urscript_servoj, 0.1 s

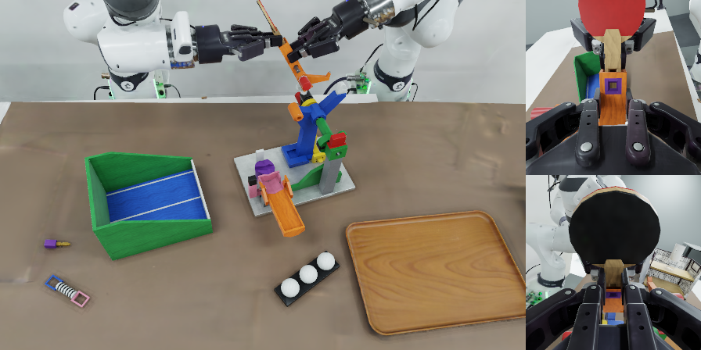R joints 46 -25 -16 -146 97 114 -140, 305 10 360, -16 99 -2, 95 16 25, 18. L joints -77 -48 17 -160 -59 172 92, 307 48 326, 27 -86 -43, -95 -17 -26, 31. Camera 1030 -45 896, -58 3 -82, 2 100 2
servoj([0.8048, -0.4387, -0.2786, -2.5535, 1.6996, 1.9944, -2.4450]) # right
rq_move(203) # right
servoj([-1.3497, -0.8442, 0.3047, -2.7904, -1.0246, 2.9961, 1.6067]) # left
rq_move(166) # left

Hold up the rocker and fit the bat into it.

servoj([0.8113, -0.4042, -0.2759, -2.5490, 1.7174, 1.9898, -2.4791]) # right
rq_move(254) # right
servoj([-1.3489, -0.8444, 0.2995, -2.7888, -1.0228, 2.9968, 1.6032]) # left
rq_move(255) # left
